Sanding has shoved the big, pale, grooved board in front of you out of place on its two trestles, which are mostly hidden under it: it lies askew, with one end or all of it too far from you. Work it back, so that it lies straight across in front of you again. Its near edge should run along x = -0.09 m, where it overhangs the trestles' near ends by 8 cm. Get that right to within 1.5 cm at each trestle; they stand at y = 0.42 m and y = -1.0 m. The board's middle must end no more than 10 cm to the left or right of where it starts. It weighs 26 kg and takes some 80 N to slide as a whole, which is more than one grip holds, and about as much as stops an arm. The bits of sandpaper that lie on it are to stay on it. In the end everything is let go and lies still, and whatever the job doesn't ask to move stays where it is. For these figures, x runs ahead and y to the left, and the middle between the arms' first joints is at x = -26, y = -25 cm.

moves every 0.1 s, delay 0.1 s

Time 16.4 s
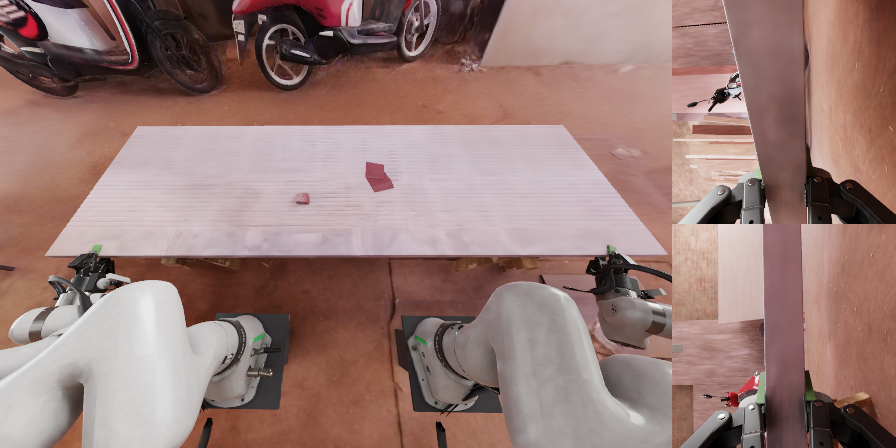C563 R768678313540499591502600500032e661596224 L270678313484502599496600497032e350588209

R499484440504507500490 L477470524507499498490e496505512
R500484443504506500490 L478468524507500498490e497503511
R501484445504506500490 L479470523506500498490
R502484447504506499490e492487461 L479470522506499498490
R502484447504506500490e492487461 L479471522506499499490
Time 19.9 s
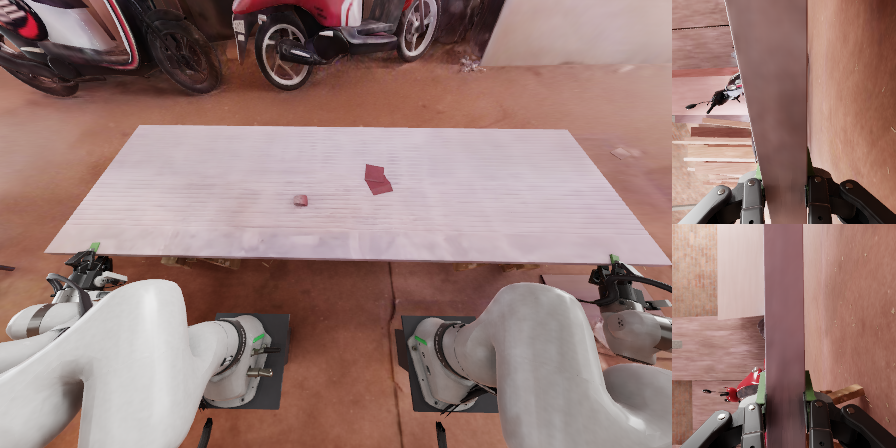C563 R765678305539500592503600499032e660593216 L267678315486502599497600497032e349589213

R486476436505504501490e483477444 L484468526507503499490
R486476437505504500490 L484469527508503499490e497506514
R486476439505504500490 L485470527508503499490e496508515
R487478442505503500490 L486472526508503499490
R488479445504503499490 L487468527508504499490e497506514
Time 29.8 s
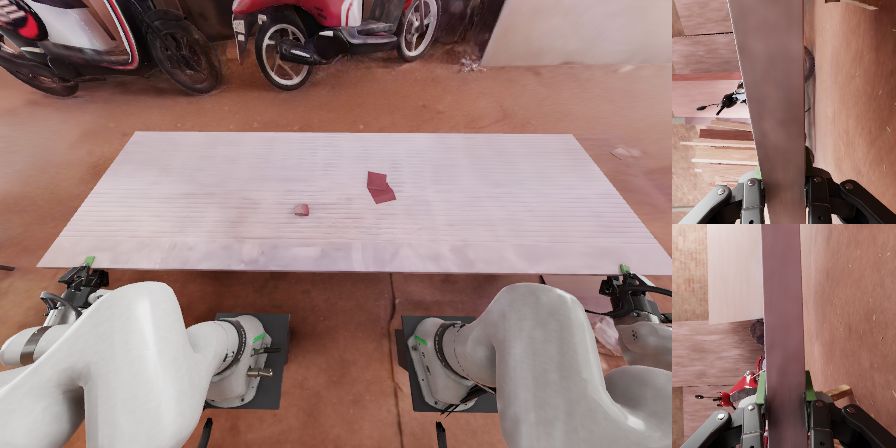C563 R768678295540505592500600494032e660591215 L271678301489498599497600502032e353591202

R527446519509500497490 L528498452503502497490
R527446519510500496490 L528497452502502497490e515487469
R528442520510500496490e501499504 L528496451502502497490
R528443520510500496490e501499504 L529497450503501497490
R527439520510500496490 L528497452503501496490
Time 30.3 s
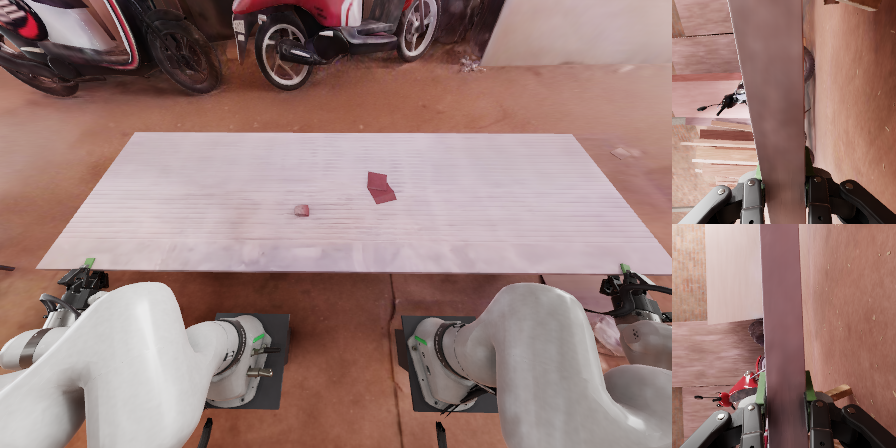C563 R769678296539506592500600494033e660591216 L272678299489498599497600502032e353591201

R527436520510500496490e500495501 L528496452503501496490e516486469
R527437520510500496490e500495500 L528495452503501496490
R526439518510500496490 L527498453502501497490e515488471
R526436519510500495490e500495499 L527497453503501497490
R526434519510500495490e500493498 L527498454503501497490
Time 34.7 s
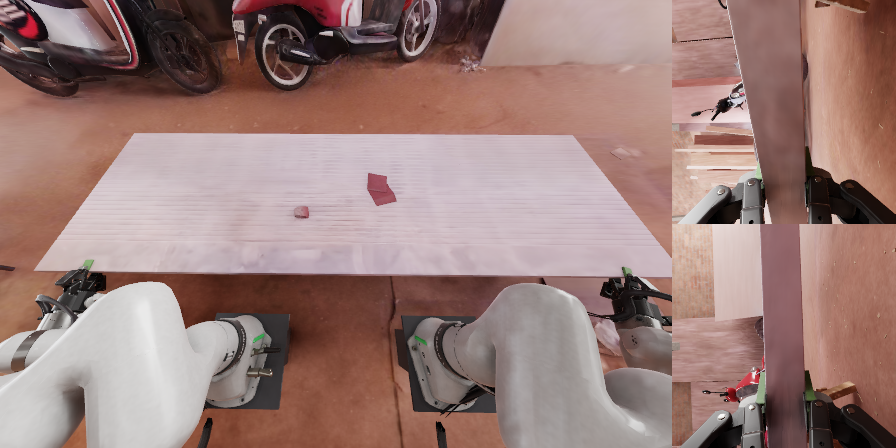C563 R768678292538502592500600498032e659594212 L271678298491502600495600498032e353589202

R491479451507502498490e486492459 L478472522506500498490e495504513
R490477449507502498490e486491457 L477472522506500498490
R490479448507502498490 L477471522506500498490
R490480449506502498490 L478472522507500498490
R491480450506502498490e486491460 L479471521507500498490
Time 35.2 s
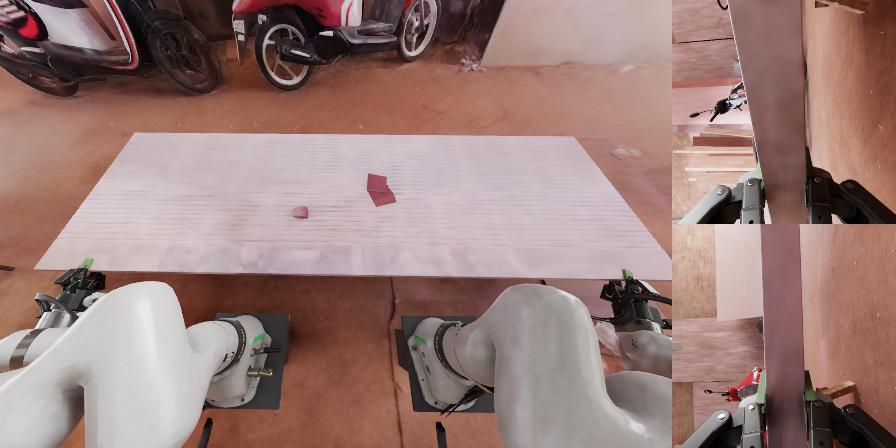C563 R767678290538501592501600498032e658594211 L270678299492503600496600497032e352589203

R490479448506502498490e485490458 L478471522507500498490
R490481448506503498490 L478471522507500498490
R489479446506503498490e484489456 L477472522507499498490
R488478444506503498490e483489454 L477472523507499498490
R488477444506503499490 L477474523507500498490
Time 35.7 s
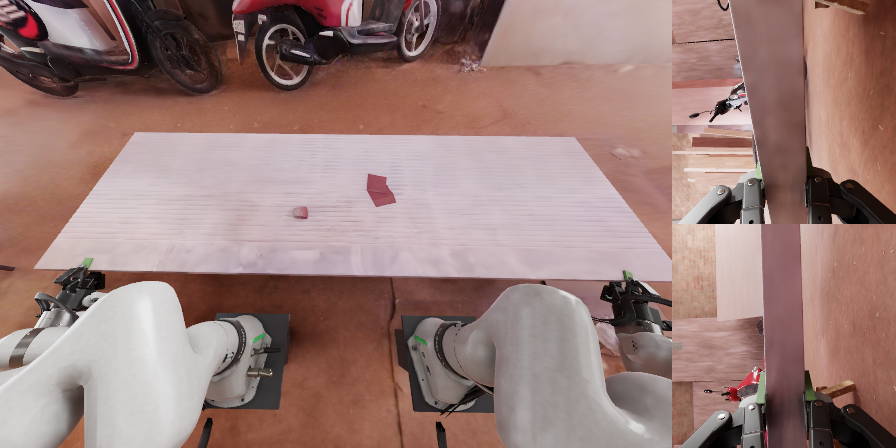C563 R767678289539501592501600499032e658593210 L269678300493503600496600497032e352589204

R489474445506503499490e482485454 L478477522507500499490
R488473443506503499490e481484452 L477477523507500499490
R488473443506503499490e481485452 L477476523507500498490e494508516
R487472442506503499490e480484450 L477476523507500498490
R487472441506503498490 L477477523506499498490
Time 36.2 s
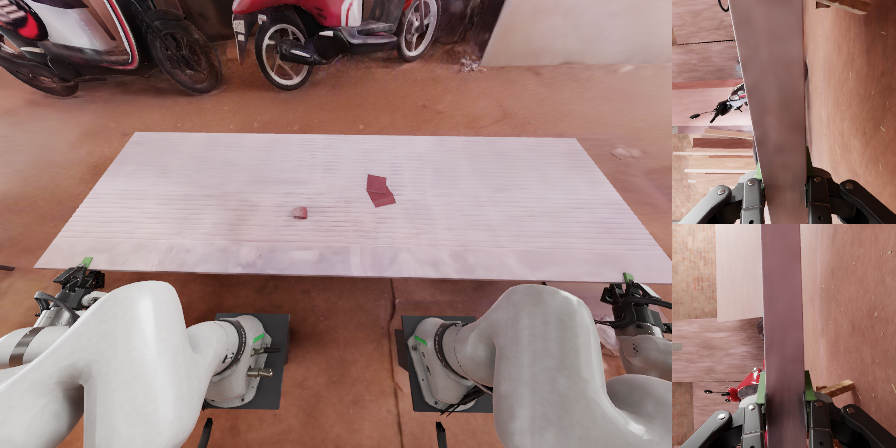C563 R766678286539501592501600498032e657592207 L269678301493502600496600497032e351590206

R488473444506503498490 L478474523507500498490e495506516
R489474447506503498490 L479476522507500498490
R490474450506502498490 L481476522507500498490e495507515
R490476451505502498490 L481473522507501498490e495506515
R489477450505502498490 L481474522507501497490
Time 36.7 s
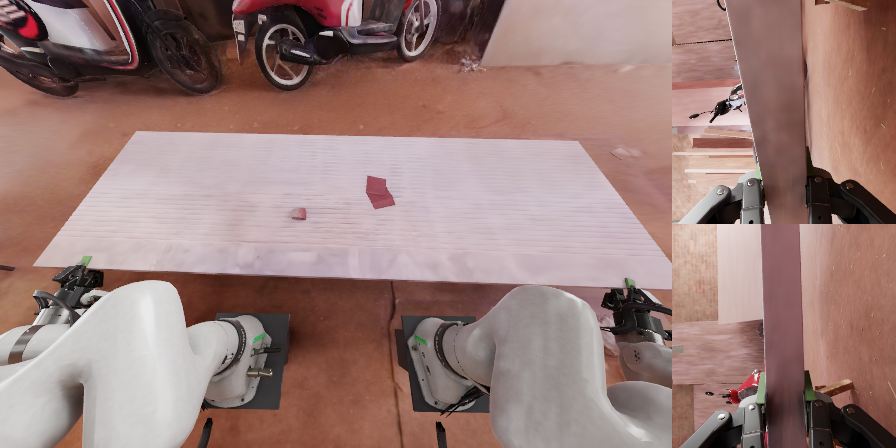C563 R764678282540501591501600499032e656591203 L267678302493503600495600497032e351590207

R489478450505502498490 L481475522507500498490
R489476450505502498490 L481477522507500498490e495508515
R489477449505503498490 L480476523507500498490e495509516
R488478447505503498490 L480478523507500498490
R488480447506503498490 L480480523506500498490
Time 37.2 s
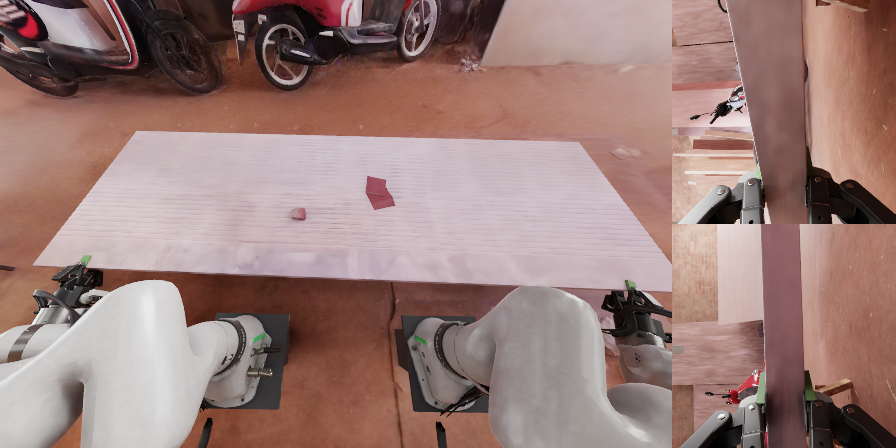C563 R763678280541501591501600498032e655591202 L266678303494502600495600498032e350591209

R488480448506503498490 L481478523506500498490
R488478447505503498490e480490461 L481478523506500498490
R487478446505503498490e479489460 L480478524506500498490e496509516
R486478444505503498490 L480479524506500498490
R487477445505503498490 L480481523506500498490
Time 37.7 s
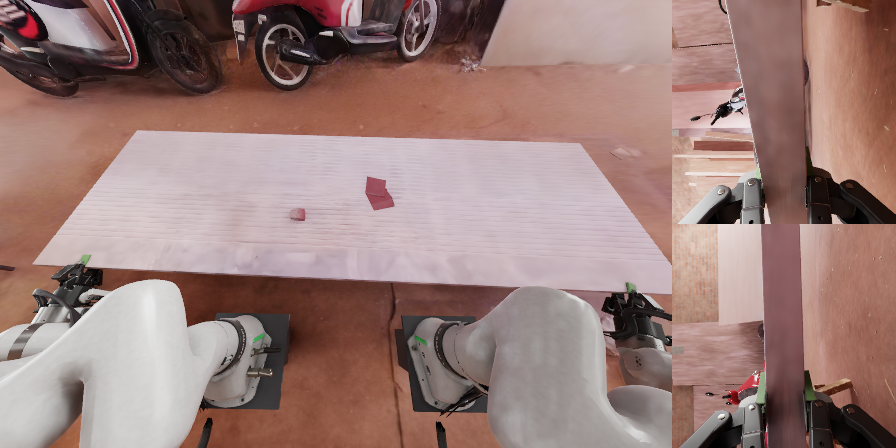C563 R762678278542501591501600499032e655590200 L265678303495502600495600498032e350591210

R488479448505503498490 L481482523506500497490e496511516
R489480451505502498490 L482480522506500497490e496510515
R490480452505502498490 L483481522506500497490
R490480452505502498490 L483480522506500497490e497510514
R490480453505502498490 L483481521506500497490
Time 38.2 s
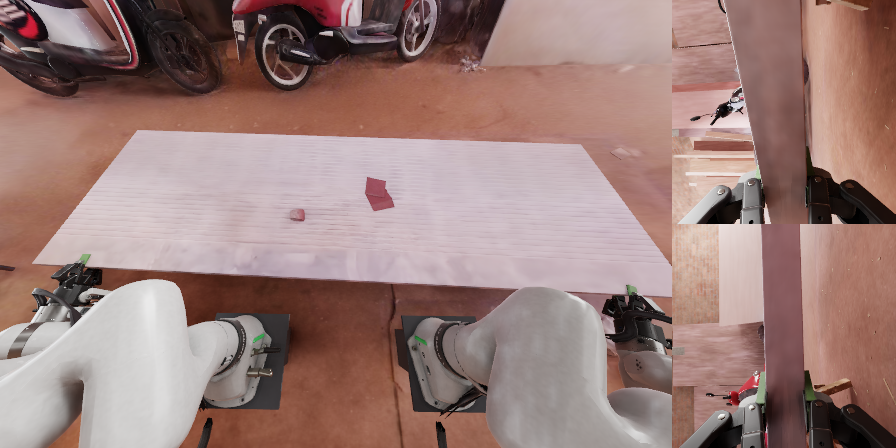C563 R762678276542501591501600499032e654590199 L265678304495502600495600498032e350592211

R490480453505502498490 L483482521506500497490
R490480454505502499490 L483481521506500497490e497510513
R500500500500500500490 L500500500500500500490
hold
L500500499
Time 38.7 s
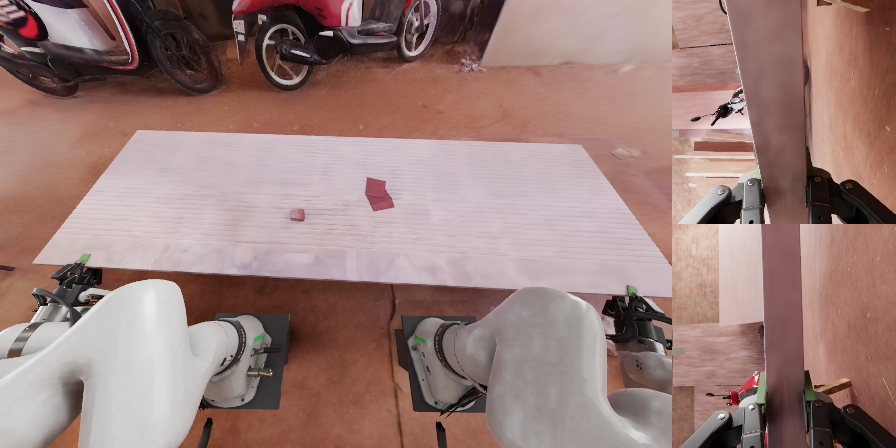C563 R761678276542501591501600499032e654590199 L265678304495502600495600498032e349592212

hold
hold
Re500500500
Re500500500
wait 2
R498495502503500501490 L501496496501500497490
R496489505505500501490 L502493492503501495490
R496490505505500501490 L502493492503501495490
R496490505505500501490 L502493493503501495490
R496490505505500501490 L502493493503501495490
R496490505505500501490 L502493492503501495490
R496490505505500501490 L502493493503501495490
R496490505505500501490 L502493493503501495490
R496490505505500501490 L502493492503501495490
R496490505505500501490 L502493492503501495490
R496490505505500501490 L502493493503501495490
R496490505505500501490 L502493493503501495490
R496490505505499501490 L502493493503501495490
R496490505505499501490 L502493493503501495490
R496490505505499501490 L502493493503501495490
R496490505505499501490 L502493493503501495490
R506486508505500500490 L507495486504502495490
R515483512505500499490 L513498479505503495490
R523480515505501499490 L517500473506504495490
R530477517505501498490 L521502468507505495490
R533476519505501498490 L523502465507505495490
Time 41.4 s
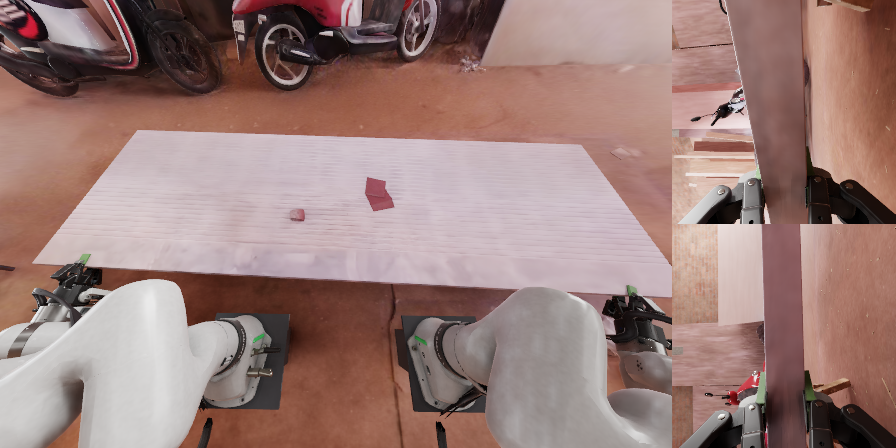C563 R761678276542501591501600498032e654590199 L265678304495501600495600498032e350592211

R536475520505501498490 L525503462507505495490
R538475521505501498490 L526504460506505495490
R540474521505501497490 L527505458506505495490e511510471
R539476521505501497490 L526505459505505495490e511508470
R538474520505501497490e510514525 L525505459504504495490
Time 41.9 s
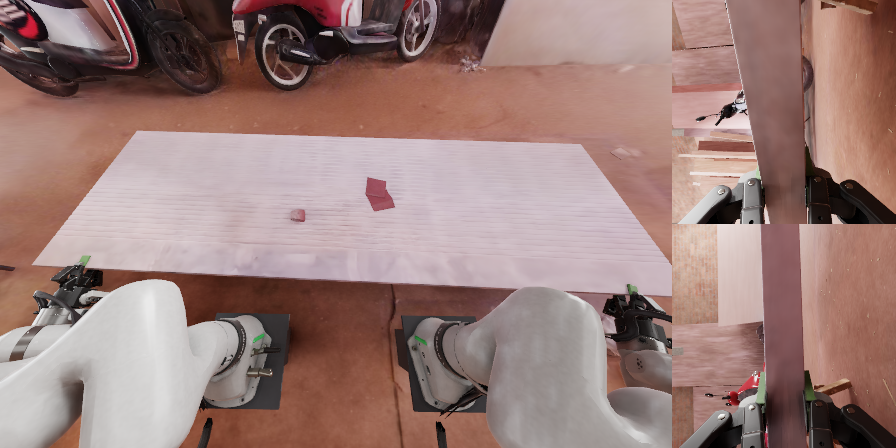C563 R763678277542501591501600498032e654591200 L266678302496499600495600501032e350593210

R538473520505501497490 L526504458504504495490
R539473520505501497490 L526504457504504495490e512503469
R539472521505501497490 L527503456504504495490e512501468
R539472520505501497490 L527501455504504495490
R538469519505501497490 L525499457504503495490
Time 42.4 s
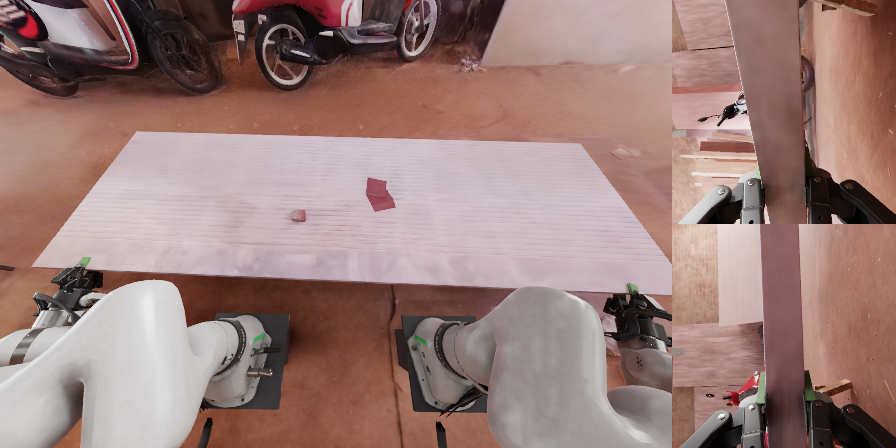C563 R764678278542501591500600498032e655591201 L267678300496498600495600502032e351594208

R538468519505501497490e510508525 L525498457503503495490e513496468
R538468519505500497490 L526496456503503495490e513494466
R538470519505500496490 L526495455503503495490
R537470519505501496490 L525493456503502495490
R537471519505501496490 L525490455503502495490e514488466
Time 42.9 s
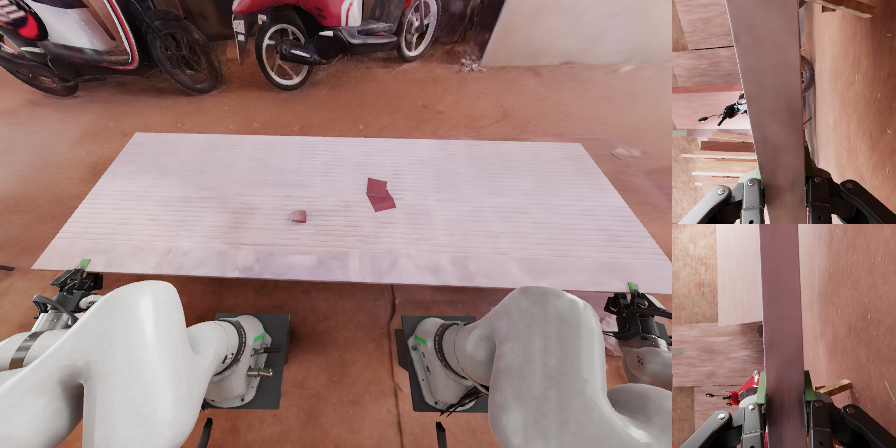C563 R765678279541502591500600498032e655592202 L268678299496498600495600502032e351593206

R538470519505501496490 L526490454503502495490e515488465
R537471519505501496490 L525490454503502495490
R537469519505501496490e509510525 L526489454504503495490e515488466
R538469519505501496490 L526488453504502495490e516487464
R538470519505500496490e509512526 L526489453504502495490
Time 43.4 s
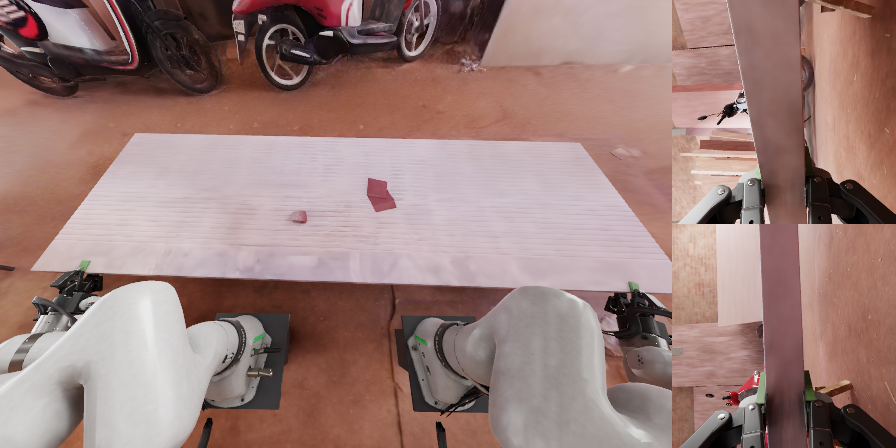C563 R765678279541502591500600498032e656592203 L269678298496499600496600501032e352593204

R538470519505500496490e509512527 L527487451504502495490e517486463
R539469520505500496490 L528486450504502495490e517486462
R538466519505501496490 L527488451504502495490
R537467519505500496490e508510525 L526487453504503495490
R537468519505500496490 L526488454504503496490
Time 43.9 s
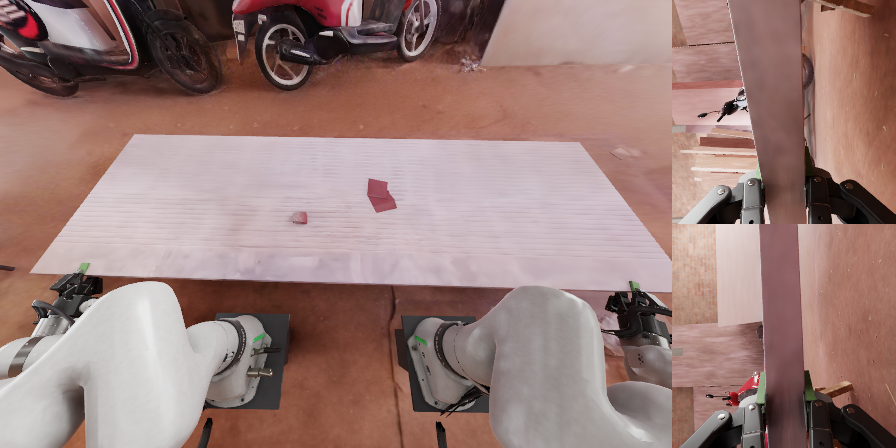C563 R767678280541502591500600498032e656593204 L270678294494498600496600501032e353592202

R536470519505500496490e508513526 L526488456503503496490
R536469519505499496490e508512527 L526488456503503496490
R536469519505499496490e509513527 L526488455503503496490
R536470519505500496490 L526488454503503496490
R536469519505500496490e508513526 L526488456504503496490
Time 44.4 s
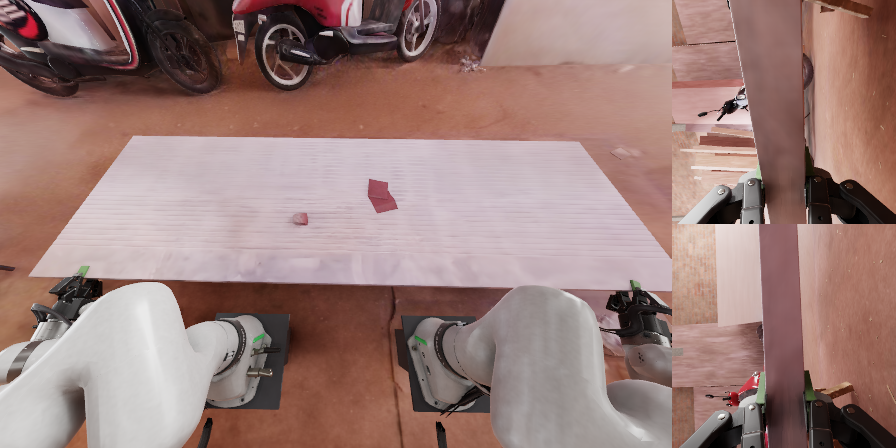C563 R768678281541502591500600498032e656594205 L271678292494499600496600501032e354591200

R536469519505500496490 L526487454504503496490e517488468
R537469520505500496490 L527486453504503496490e518487466
R537466520504500496490e508510527 L527487453504503496490
R536468520504499496490 L527489454504503496490
R535471519504500496490 L526490456504503496490
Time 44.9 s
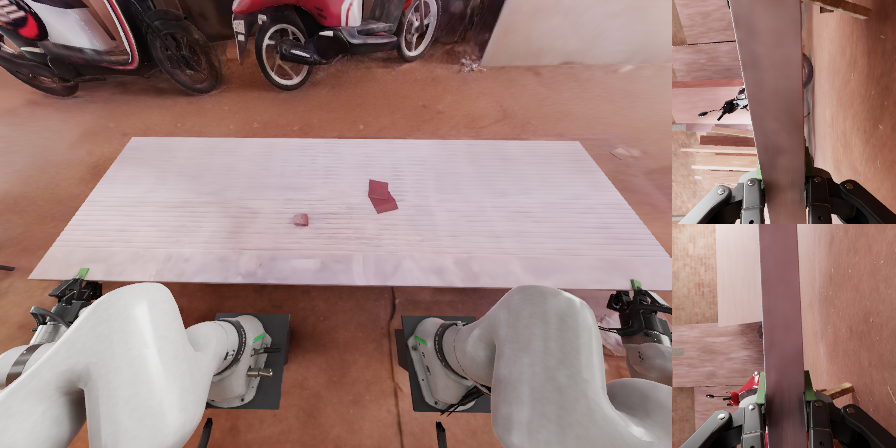C563 R769678282540502591499600498032e657594206 L272678289493498600496600501032e355591198

R534469518505500496490 L524491459503503496490
R534467518505500496490e507511525 L524491458503503496490e516491472
R534467519505500496490 L525491457503502496490e517491471
R535468519504500496490 L525491456503502496490
R534467518504500496490 L525491458503502496490
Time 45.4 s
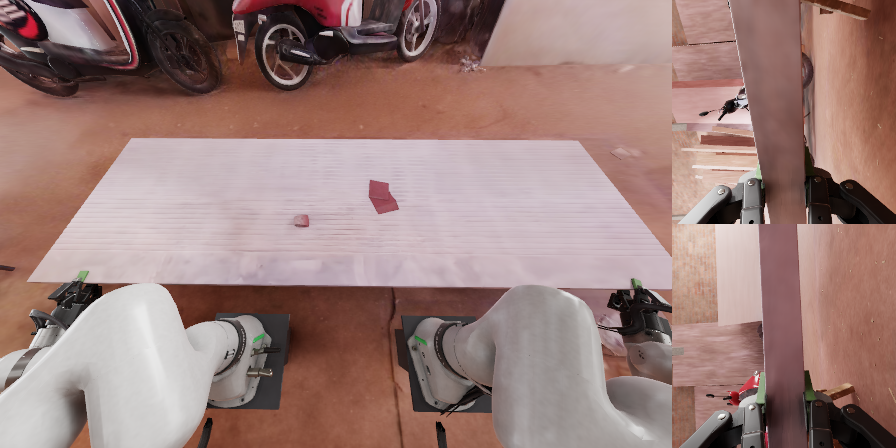C563 R770678282540502592499600499032e657595207 L273678288493498600496600501032e356591197

R533466518504500496490 L524492459503502495490e516491473
R533466518504500496490 L524491459503502495490e516491473
R533467518504500496490e506510523 L523492460503502496490
R532468517504500496490 L523492460503503496490
R532470517504500496490 L523492461503503496490
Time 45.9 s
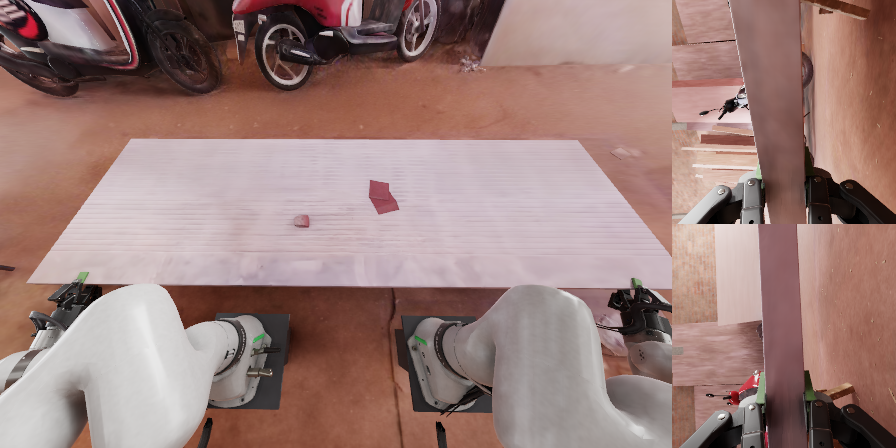C563 R771678283540502592499600498032e657596208 L273678287493498600496600501032e356591196

R531469516505500496490 L522493463503503496490
R530468516505500496490e505509521 L521494464503503496490
R500500500500500500490 L500500500500500500490
hold
hold
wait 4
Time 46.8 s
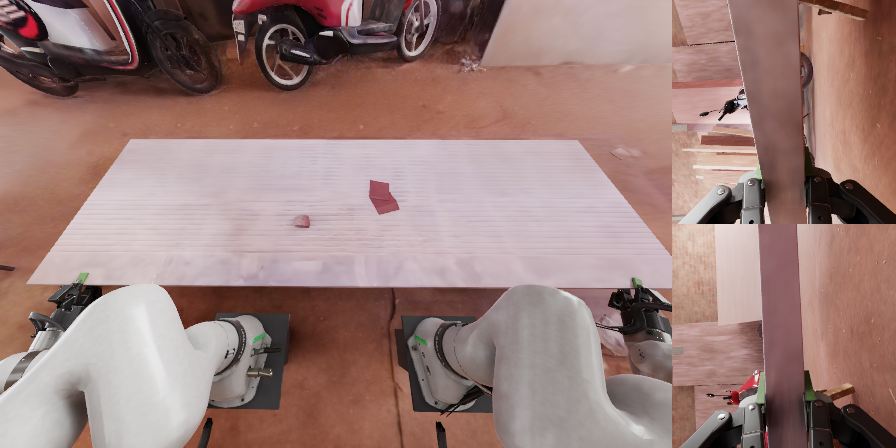C563 R771678283540502592499600499032e657596208 L274678286493499600495600501032e356590195

hold
hold
hold
hold
hold
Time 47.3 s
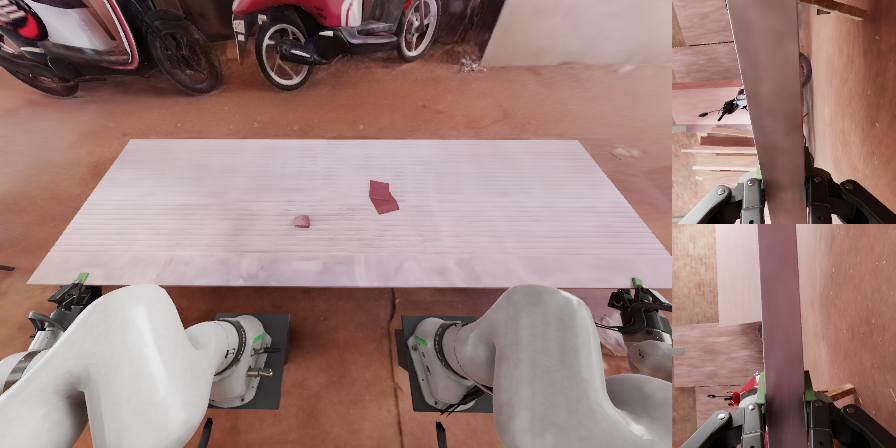C563 R771678283540501592499600499032e658596209 L274678286493499600495600500032e357591195

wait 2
R498509500 L503512498500499495490
R496519499499501501490 L507525497498498491490
R494527499499501501514 L509534496497498491514
R492535499498502502514 L512544495496498491514
R491535496498501502532 L512544492495498493532
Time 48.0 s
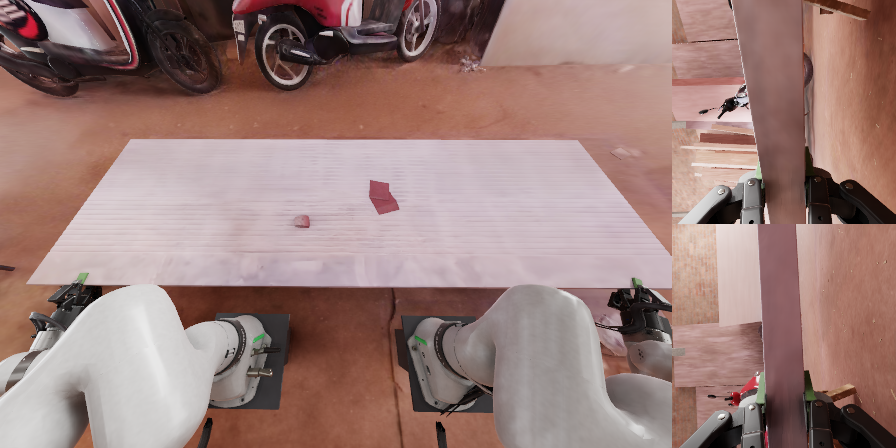C563 R771677283540500592499600500036e657596208 L274677286492498600498600502034e357591194

R490537492497501502527 L512545489494498494530
R485542481495501503536 L512548478492498495536
R481547469493502504528 L512549469492498495529
R476551457492503504526 L513549458491499495527
R470553451491502505513e486507467 L515550451491500495515
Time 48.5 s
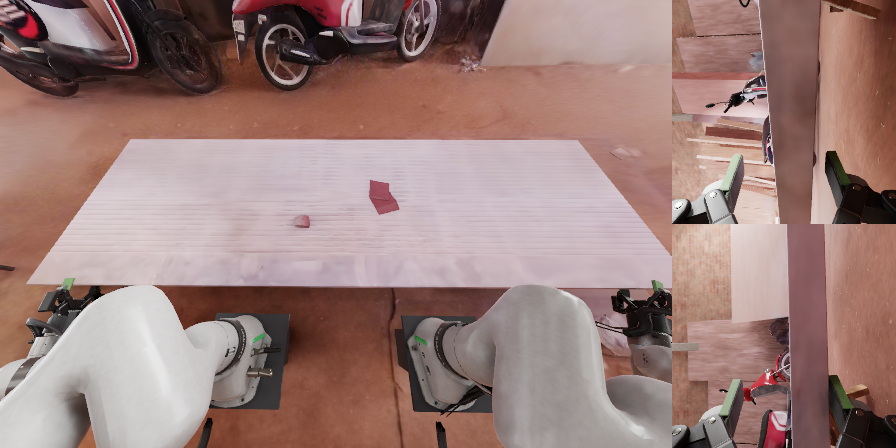C563 R770672278540494592502600505082e656594205 L274675280490493599499600507082e359592191

R467553454491502505509e485507466 L515550452490501496509
R466551461491500505500 L514548456489502496500
R470549475491499505500 L512546469488503496500
R474548486491499505500 L511545479488503496500
R478551497490498505500 L510547488487503496500e496506506
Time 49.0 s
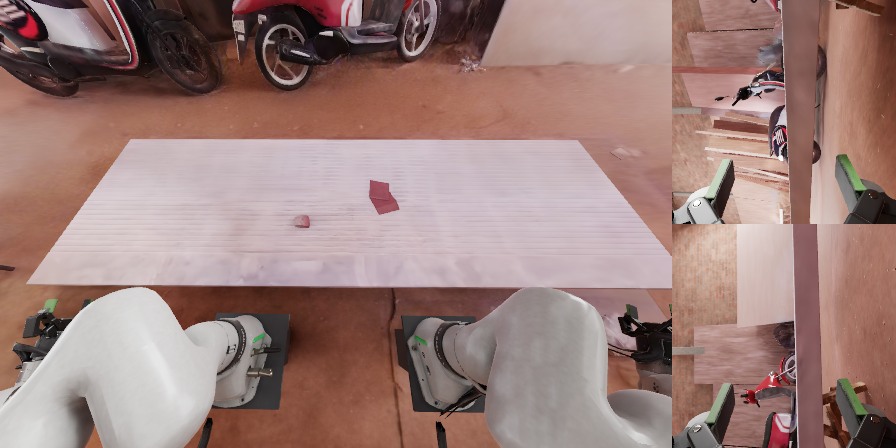C563 R766670262542493590502600507091e653591196 L274673266489490599499600510091e363592185

R480553502489498505500 L511550493487503496500e495507508
R481555503489498505500 L511550494487503496500
R482556502490499505500 L510550495487502496500
R483557501490499505500 L509550495488502495500
R483558501490499505500 L509550495488502495500
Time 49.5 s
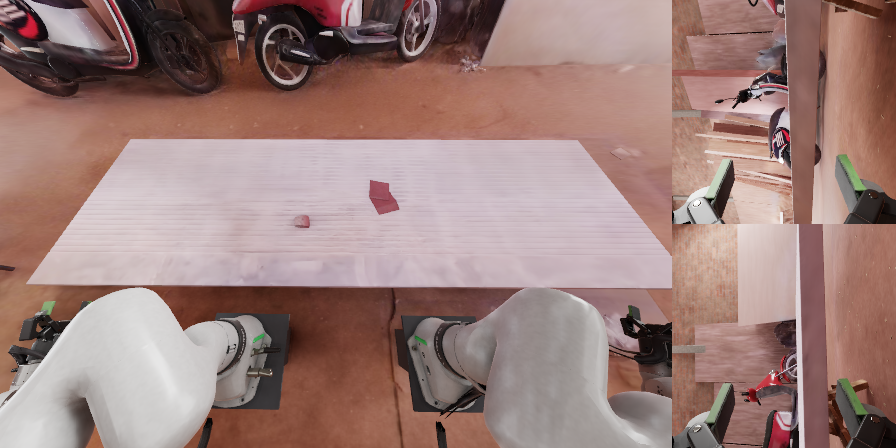C563 R765669263541493591502600507091e652590196 L275673266490491599499600509091e363592185

R483558500490499505500 L509551494488502496500
R483557500490499505500 L509551494488502496500
R483557500490499505500 L510551495488502496500
R483557500490499505500 L510551495488501496500
R483558500490499505500 L510551495488501496500
R483557500490499505500 L510551495488501496500
R487555499490500504500 L510550495488501496500
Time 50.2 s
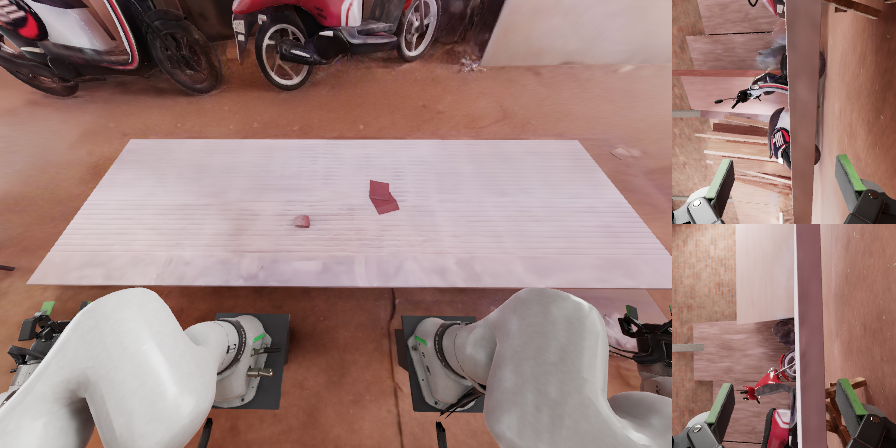C563 R764671264540494591501600507091e652590196 L275673266490491599499600509091e363592185

R489552498490501504500 L510551495488501496500
R491551497490501504500 L509546496489501496500
R491550497491501504500 L508543498490501496500
R491549497491501504500 L507542499490501496500
R491549497491501504500 L507542499490501496500
